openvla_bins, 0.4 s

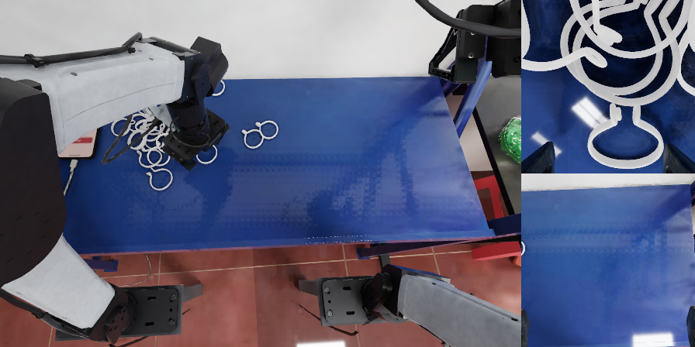R 257 -128 325, -5 -12 99, 100 -1 5, 98. L -123 -43 580, -4 39 92, 60 -73 34, 69. Camera 556, 3 -34 -94

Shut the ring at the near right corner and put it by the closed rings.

128 128 128 128 128 128 255 128 131 136 127 128 128 177
